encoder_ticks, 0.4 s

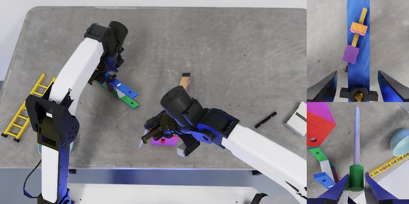R joints 52 86 74 -40 -11 -160, 230 32 202, 20 59 -78, -62 69 36, 15. L joints -20 128 124 -80 -14 -73, 443 191 125, 15 21 -97, 81 -59 0, 45. Camera 13 15 839, 41 1 -91, 2 -100 0
2642,3021,2888,1597,1919,225,15,1820,3502,3461,1137,1885,1219,45

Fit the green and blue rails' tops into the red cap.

2642,3021,2888,1597,1919,225,0,1825,3499,3422,1178,1886,1231,45
